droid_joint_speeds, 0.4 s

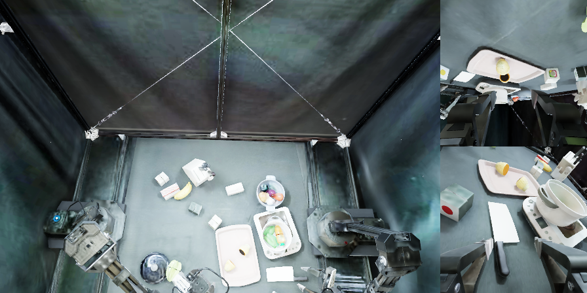R joints 94 16 49 -50 76 131, -174 -324 50, 41 77 -48, 88 -21 42, 57. L joints -42 27 2 53 71 -111, -185 30 114, 55 -53 -65, 69 72 1, 52. Camera -226 18 1241, 44 -2 -90, 2 -100 3

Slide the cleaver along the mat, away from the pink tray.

[-0.02, -0.18, 0.00, 0.03, 0.07, -0.14, 0.10, 0.00, 0.00, 0.00, 0.00, 0.00, 0.00, 0.19]
